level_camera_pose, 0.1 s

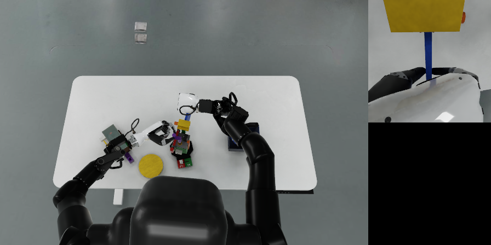R 1 1090 535, 4 98 20, -97 -1 26, 7, tips -20 121 199, -21 156 219, -32 110 174, -53 115 167, -72 125 156. L -57 1022 383, 94 -16 -30, 31 5 95, 13, tips 30 117 189, 33 168 199, 39 126 149, 60 131 142, 82 135 135. Camera 1221, -2 92 40, 100 2 0
R500773384504598520403499526007t500500500i500500500m500500500r500500500l500500500 L486756346594484470531505595013t500500500i500500500m500500500r500500500l500500500

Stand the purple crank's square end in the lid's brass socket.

R500773384504598520403499526000t500499500 L486756345594484470531505595000i500501500
